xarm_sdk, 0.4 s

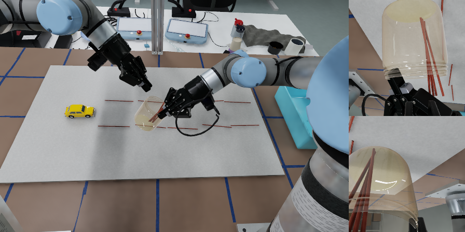R 429 -16 170, -33 80 -50, -92 -38 0, 4. L 493 33 239, -32 -62 -71, 95 -25 -21, 18. Camera 4 2 711, 61 -9 -79, -5 -100 7
right.set_servo_cartesian([429.1, -16.4, 169.9, 179.6, 60.1, -67.9])
right.set_gripper_position(41)
left.set_servo_cartesian([492.5, 32.7, 239.4, -163.6, 41.8, 86.3])
left.set_gripper_position(176)

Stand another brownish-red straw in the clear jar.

right.set_servo_cartesian([428.9, -16.4, 170.0, 179.7, 60.1, -67.9])
right.set_gripper_position(0)
left.set_servo_cartesian([503.8, 41.4, 217.0, -165.4, 37.2, 84.8])
